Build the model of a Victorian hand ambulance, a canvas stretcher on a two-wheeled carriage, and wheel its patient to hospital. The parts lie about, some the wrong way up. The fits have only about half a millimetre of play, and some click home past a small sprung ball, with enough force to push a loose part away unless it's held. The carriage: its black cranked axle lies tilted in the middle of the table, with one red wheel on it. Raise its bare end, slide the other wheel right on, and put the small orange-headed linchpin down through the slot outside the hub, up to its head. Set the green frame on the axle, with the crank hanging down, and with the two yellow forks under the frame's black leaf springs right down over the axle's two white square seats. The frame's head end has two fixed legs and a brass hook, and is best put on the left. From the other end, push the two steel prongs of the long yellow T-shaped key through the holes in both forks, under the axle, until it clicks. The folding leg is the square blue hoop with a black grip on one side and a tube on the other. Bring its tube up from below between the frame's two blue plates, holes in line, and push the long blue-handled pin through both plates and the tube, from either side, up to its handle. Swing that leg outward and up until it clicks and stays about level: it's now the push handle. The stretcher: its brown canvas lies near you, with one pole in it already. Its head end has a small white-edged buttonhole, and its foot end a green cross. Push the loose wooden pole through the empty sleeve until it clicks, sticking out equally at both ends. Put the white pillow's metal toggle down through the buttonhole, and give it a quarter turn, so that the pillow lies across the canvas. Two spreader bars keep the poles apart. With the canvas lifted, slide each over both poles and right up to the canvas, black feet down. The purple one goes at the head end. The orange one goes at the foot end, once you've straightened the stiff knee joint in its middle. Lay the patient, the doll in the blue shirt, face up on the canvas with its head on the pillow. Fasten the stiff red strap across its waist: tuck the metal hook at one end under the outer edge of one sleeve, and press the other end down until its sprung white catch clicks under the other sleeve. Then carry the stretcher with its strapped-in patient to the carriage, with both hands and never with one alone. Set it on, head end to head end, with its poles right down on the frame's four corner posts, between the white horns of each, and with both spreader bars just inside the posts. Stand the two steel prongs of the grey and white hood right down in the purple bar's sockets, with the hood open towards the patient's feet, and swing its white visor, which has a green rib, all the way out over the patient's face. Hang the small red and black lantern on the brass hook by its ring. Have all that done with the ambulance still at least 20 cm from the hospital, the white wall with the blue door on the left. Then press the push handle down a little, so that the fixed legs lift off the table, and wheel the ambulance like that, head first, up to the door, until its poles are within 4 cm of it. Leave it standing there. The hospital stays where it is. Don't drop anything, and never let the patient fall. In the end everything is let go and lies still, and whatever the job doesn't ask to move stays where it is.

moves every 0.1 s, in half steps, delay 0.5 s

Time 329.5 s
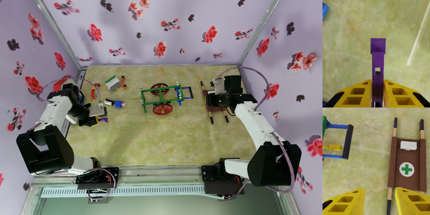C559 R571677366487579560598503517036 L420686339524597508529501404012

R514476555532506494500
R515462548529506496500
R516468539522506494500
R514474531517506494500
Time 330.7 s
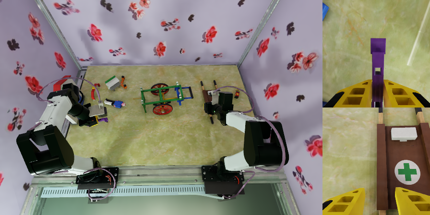C559 R575698372493572569600501510036 L420686339524597508529501404012

hold
R498516514
R496528528
R495532537
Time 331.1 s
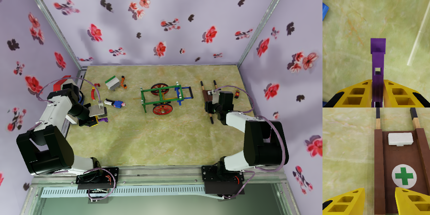C559 R575698373493570571600500509036 L420686339524597508529501404012

R494514545
R494494549511500499500
R493488547512500501500
R493488538509500500500
R495492531507500501500
R494494529506500499500
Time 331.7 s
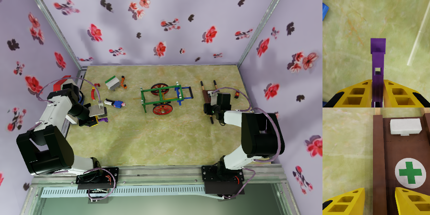C559 R576706375494575566600501509036 L420686339524597508529501404012

R494496529506500499500
R494498529
R492500521
R491500515
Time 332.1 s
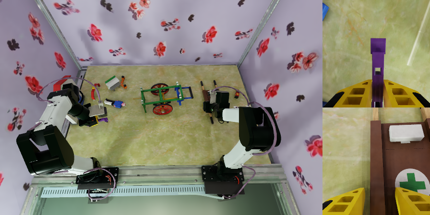C559 R576707379494573568600501508036 L420686339524597508529501404012

R491500509
R490500507
R492500506
R491500504
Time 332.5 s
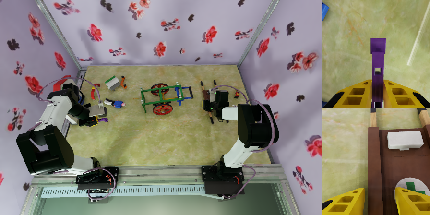C559 R576707382495571570600500507036 L420686339524597508529501404012

R491500504
R492500502
R496500500
hold
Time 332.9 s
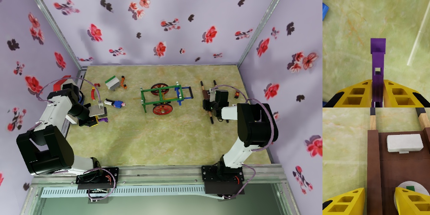C559 R576707383495571571600500507036 L420686339524597508529501404012

hold
hold
hold
hold
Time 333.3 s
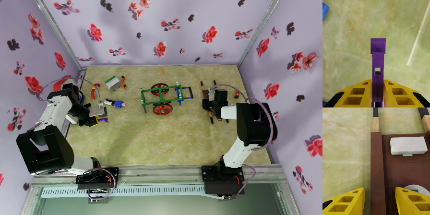C559 R575707384494570571600500508036 L420686339524597508529501404012

R501500497498500501463
R501500497498500501463
R501500497498500501484
R501500497500500500484
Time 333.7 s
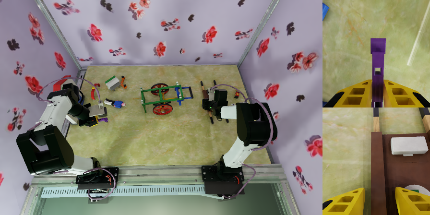C559 R575707384494571571600500508036 L420686339524597508529501404012

R501500497500500500484
hold
hold
hold
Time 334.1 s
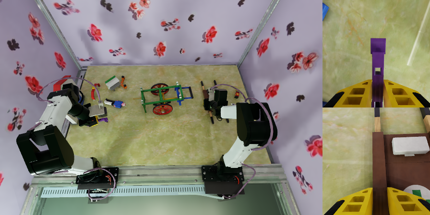C559 R575707384494571570600500508017 L420686339524597508529501404012

hold
R501474497
R503446497
R517412499
R532380507
R549352519511498499490
R558342520513496499490
R531350495508484498490
R500362471505472497490
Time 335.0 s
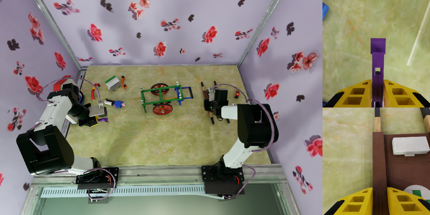C559 R575705381495574566600500508017 L420686339524597508529501404012

R460396452504462498490
R437422445504456500490
R426440444506456499490
R445454466506466499490
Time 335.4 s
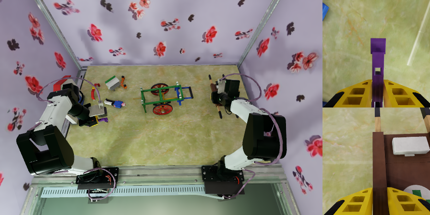C559 R585684383497572569600501504017 L420686339524597508529501404012

R437458468511464499490
R432462463511464499490
R420458455513460500490
R436464466513466500490
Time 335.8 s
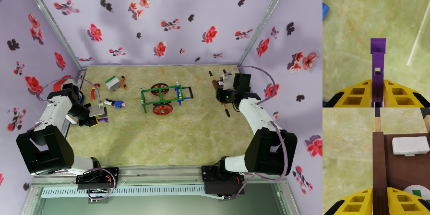C559 R580673375487574566598502518017 L420686339524597508529501404012

R437474463512468501490
R435482459509466500490
R419480449507462501490
R437478463510468502490
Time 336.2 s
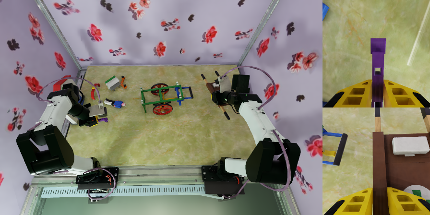C559 R569668367476574563594502534017 L420686339524597508529501404012

R438478465510468502490
R435482459510468502490
R422484450510462502490
R439484462510470502490
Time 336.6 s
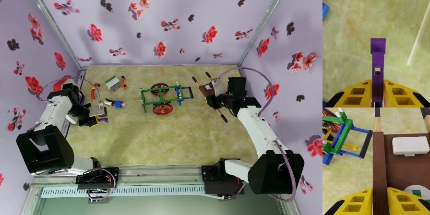C559 R562667361469574559589502545017 L420686339524597508529501404012

R439484464511472504490
R434486462511470504490
R420486451511464504490
R443484467511474504490
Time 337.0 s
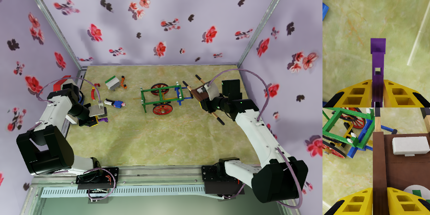C559 R552666355461574554582502557017 L420686339524597508529501404012

R446486468511476504490
R440488466509474505490
R424490456509470505490
R442488470509478505490
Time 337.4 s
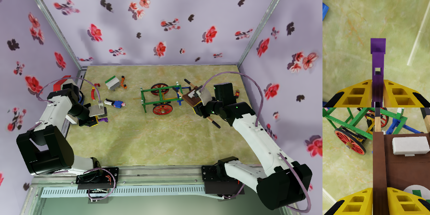C559 R540665347452574547571502570017 L420686339524597508529501404012

R445490472509480505490
R443490471510480507490
R429492465510476507490
R417494459510472507490
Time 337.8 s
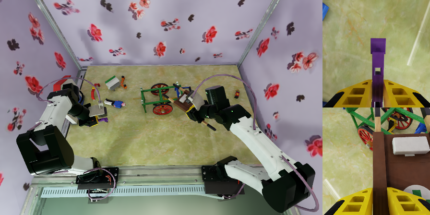C559 R532665341446574541562502578017 L420686339524597508529501404012

R416494466510474508490
R412496472510474508490
R409496476511476510490
R406496477512476512490
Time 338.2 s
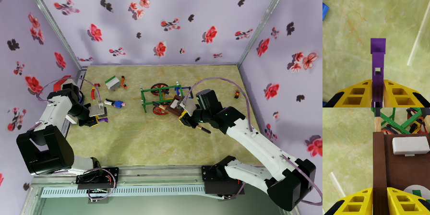C559 R524666333442575532551503586017 L420686339524597508529501404012

R402490479514476516490
R399492483515478517490
R398494483515478519490
R394494485514478520490
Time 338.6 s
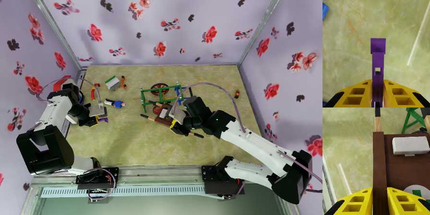C559 R513669323439577521537504593017 L420686339524597508529501404012

R400508493514484520490
R404518502514490520490
R407524508515492522490
R415534513513496523490
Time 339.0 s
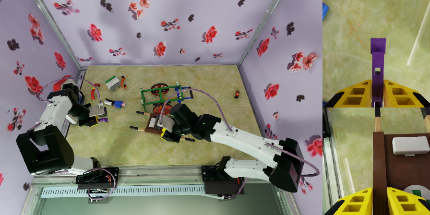C559 R502674316438578511523504597017 L420686339524597508529501404012

R427540514512498521490
R436538514511500519490
R440524514512500521490
R448506515512500521490
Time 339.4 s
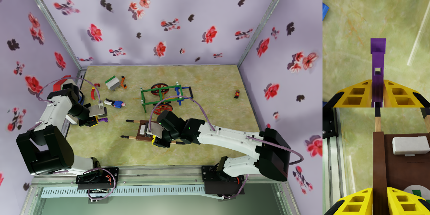C559 R491682312437578506515504599017 L420686339524597508529501404012

R453500513512500521490
R458500513511500519490
R460504509508500518490
R464506508507500515490
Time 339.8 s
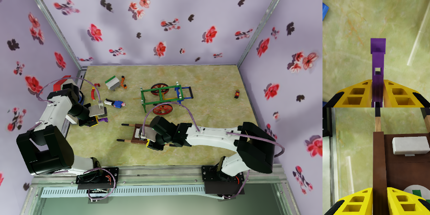C559 R485693312437577506514503599017 L420686339524597508529501404012

R467504509507500515490
R466502507509500516490
R466500507509500516490
R468498506509500514490
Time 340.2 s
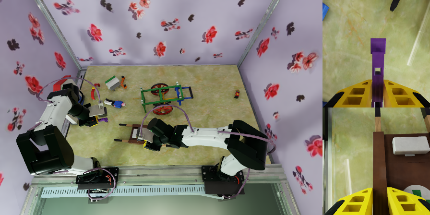C559 R482695313435576507514503599017 L420686339524597508529501404012

R473494508509500514490
R476490509507500515490
R476486509507498515490
R477488508507498515490
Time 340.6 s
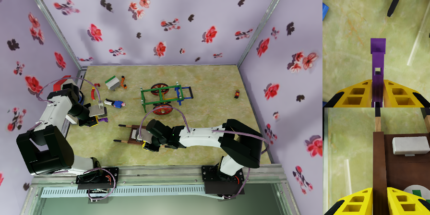C559 R480698313435576508514503599017 L420686339524597508529501404012

R477488508509500514490
R479488507508500512490
R483488506507500510490
R486488504504498509490
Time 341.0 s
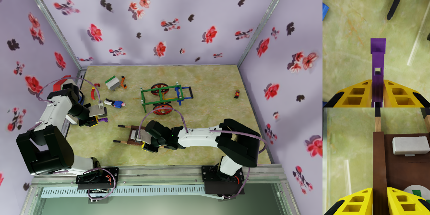C559 R480698313435575507514503599017 L420686339524597508529501404012

R490492502503500505490
R496496502
hold
hold
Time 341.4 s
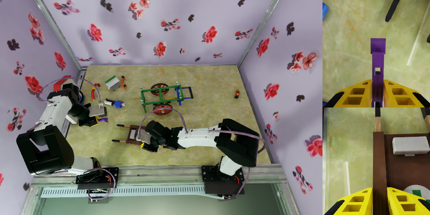C559 R478698313432573509514501599017 L420686339524597508529501404012

hold
hold
L503488497500486500490
L504476494499470498490
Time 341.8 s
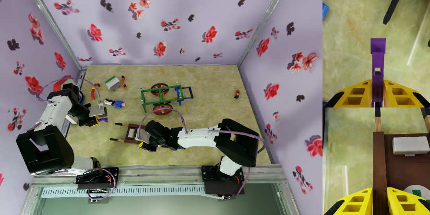C559 R477697314430571510514501599017 L420686339524597508529501404012

L508468490499448498490
L510462484502432499490
L515472480502420499490
L515492475499414498490
L511516482497408499490
L505528491500406500490
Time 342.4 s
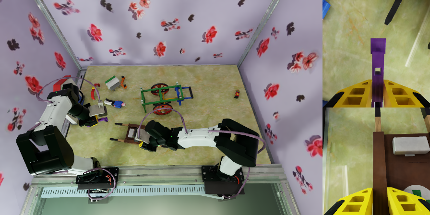C559 R477697314430571510514501599017 L420685339523597510538500408012

L502544499505404502490
L498552505508404503490
L499558512511414504490
L498556521513422505490
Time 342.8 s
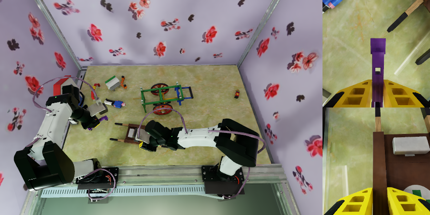C559 R477697314430571510514501599017 L424682333519597515569498428012

L505534526516442506490
L515512528518458505490
L510494531520474504490
L500492529518482505490
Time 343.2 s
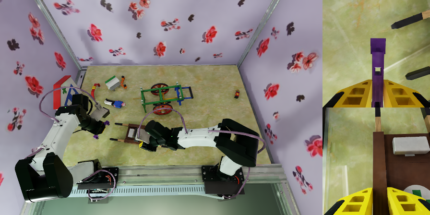C559 R477697314430571510514501599017 L427692328511598516592496462012

L490492522515486504490
L490492520513490505490
L490494518513494505490
L492494517513496505490
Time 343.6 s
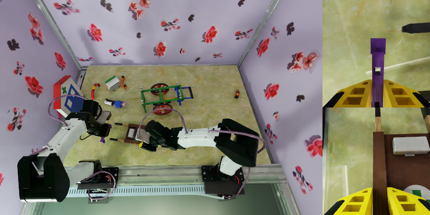C559 R477697314430571510514500599017 L430698328507598518598497480012

L493494514511496504490
L494494511508498503490
L497496508
hold
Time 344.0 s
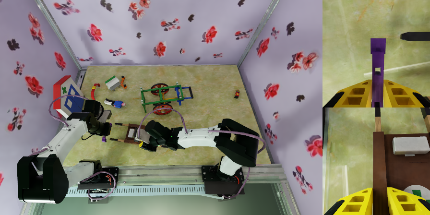C559 R477697314430571510514501599017 L430698329506598520599497485012

hold
hold
hold
L508502498
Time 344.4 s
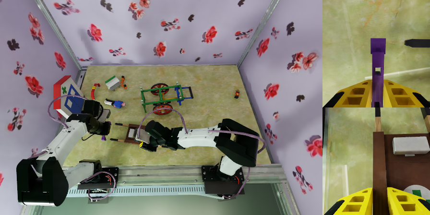C559 R477697314431571510514501599017 L429697331503597525599500486012

L514504498
L518506496497500499490
L514506496
L512506497
L513508499
L516508497497498499490
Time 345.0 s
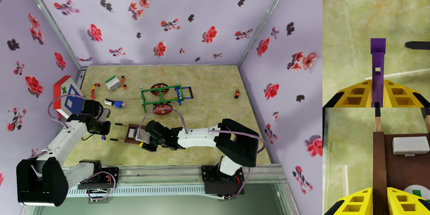C559 R477697314431571510514501599017 L430697331503597526599500486012

L513508499
L505508497
L501508497
L501508497
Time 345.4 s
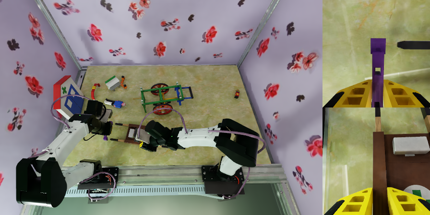C559 R477697314431571510514501599017 L432697331504597525599500486012

L501506497
L501506497
L501506497
L499506498
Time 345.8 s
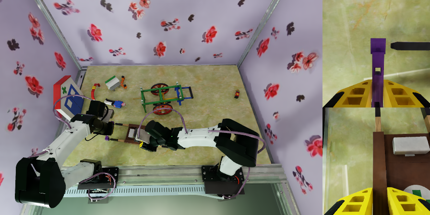C559 R477697314431571510514501599017 L434697331504597526599499486012

L499504498
hold
hold
hold
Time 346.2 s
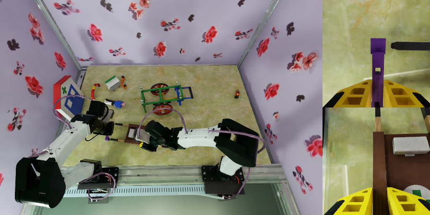C559 R477697314431571510514501599017 L434698331504597525599499487012

L504500500
L508500498
L513500499
L513500499
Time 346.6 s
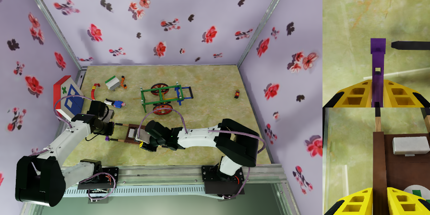C559 R477697314431571510514501599017 L434698331504597524599499487012

L511500499
L510500498
L510500498
L511500499
L510500498
L510500498497500499490
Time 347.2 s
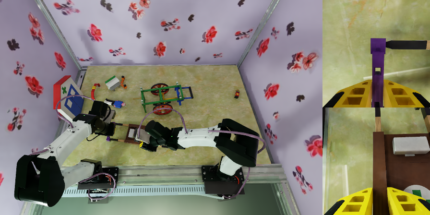C559 R477697314431571510514501599017 L436698330504597524599499486012

L512500497
L512500497
L510496498
L506496499
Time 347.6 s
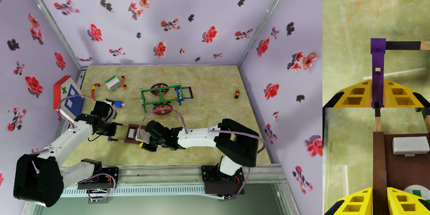C559 R477697313431571509514501599017 L438698330504597525599500486012

R496498502 L502496499
R496498502 L502496499
L502496499
R496498502 L502496499
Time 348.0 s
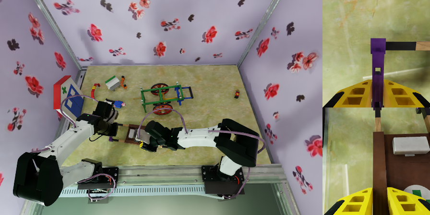C559 R477697313431572509514501599017 L439699330504597524599500485012

L502496499
L502496499
L502496499
L502496499
L500496500
L501496502
L502496504
L502496504
hold
